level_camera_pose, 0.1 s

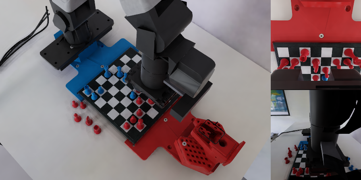R 9 519 276, 0 100 -1, -68 0 -74, 13. Camera 560, 0 89 45, 100 0 0
R502630319500600499432500426013

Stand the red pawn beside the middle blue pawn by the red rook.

R502629319501600499432500426000
